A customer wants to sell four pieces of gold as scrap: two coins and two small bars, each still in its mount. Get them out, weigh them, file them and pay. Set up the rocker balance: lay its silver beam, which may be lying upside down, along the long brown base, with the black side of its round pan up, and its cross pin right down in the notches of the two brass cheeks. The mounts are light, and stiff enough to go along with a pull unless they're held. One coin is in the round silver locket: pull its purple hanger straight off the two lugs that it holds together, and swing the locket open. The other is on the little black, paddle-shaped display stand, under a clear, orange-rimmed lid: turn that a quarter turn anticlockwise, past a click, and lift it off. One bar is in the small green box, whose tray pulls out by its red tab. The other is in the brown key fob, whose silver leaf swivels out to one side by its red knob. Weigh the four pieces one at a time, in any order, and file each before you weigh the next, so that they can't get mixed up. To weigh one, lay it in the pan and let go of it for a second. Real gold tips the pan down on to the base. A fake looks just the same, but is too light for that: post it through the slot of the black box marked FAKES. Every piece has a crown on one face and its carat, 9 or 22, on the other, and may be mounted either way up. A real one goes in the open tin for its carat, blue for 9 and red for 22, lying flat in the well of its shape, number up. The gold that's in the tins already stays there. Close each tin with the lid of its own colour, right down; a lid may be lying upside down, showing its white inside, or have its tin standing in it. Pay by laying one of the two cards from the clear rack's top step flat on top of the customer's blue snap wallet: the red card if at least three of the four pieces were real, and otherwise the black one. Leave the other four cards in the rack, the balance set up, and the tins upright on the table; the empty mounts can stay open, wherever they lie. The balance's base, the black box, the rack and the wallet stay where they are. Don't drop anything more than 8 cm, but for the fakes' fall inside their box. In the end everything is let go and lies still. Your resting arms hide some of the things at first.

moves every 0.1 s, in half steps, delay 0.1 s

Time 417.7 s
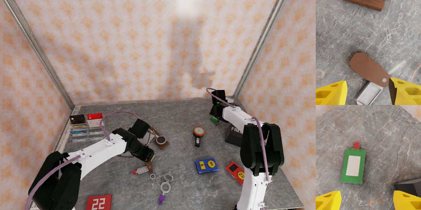C547 R592678394543574552579496439056 L484684336527594519584487447044

R482540531510512500500
R485532523506510500500
R485530517504508500500
R487520517506508500500
R487520519506508498500
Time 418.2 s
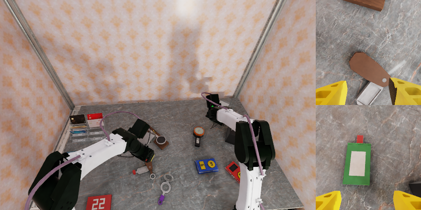C547 R590686397545573552577498436056 L484684336527594519584487447044

R487524515504506498500
R489514514
R491506512504504500500
R493504512504506500500
R492510510
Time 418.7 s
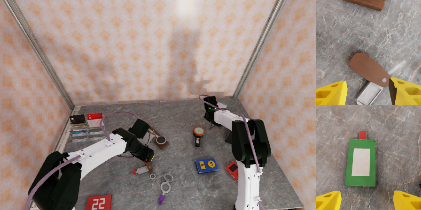C547 R589690398546572552576499434056 L484684336527594519584487447044

R490516510
R490514510
R489510512
R492504510
R494500508
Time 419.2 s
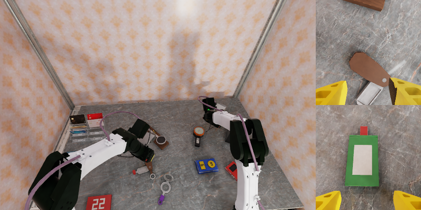C547 R588694399546573551575499434056 L484684336527594519584487447044

R494496508
R494496508
R494496506
R494498506
R494496506
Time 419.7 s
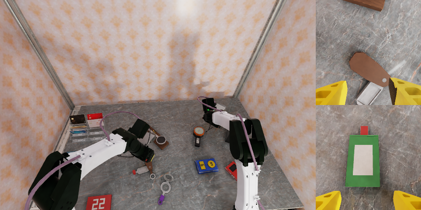C547 R588694399546572551575499433056 L484684336527594519584487447044

R496496504
hold
hold
R502504494
R502504494
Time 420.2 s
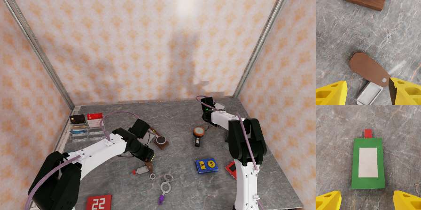C547 R587693400547571552574500433056 L484684336527594519584487447044

R500504496
hold
hold
hold
hold
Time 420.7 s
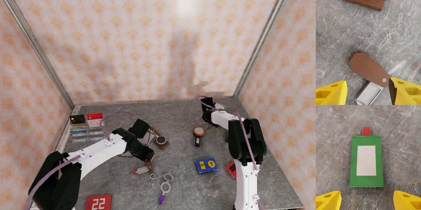C547 R587693400547572551574499433056 L484684336527594519584487447044

hold
R504510506502500498500
R507518512
R507518512502500496500
R511514519504500496500
R513504523508500496500
R513498525510500496500
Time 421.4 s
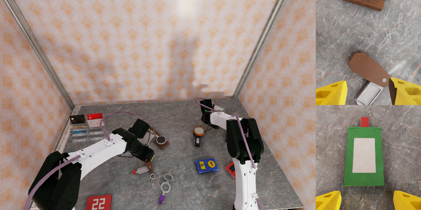C547 R588699400548573549574497433056 L484684336527594519584487447044

R515498523508500496500
R515500523508498498500
R515500521506498498500
R517500519506498498500
R519500521506498498500
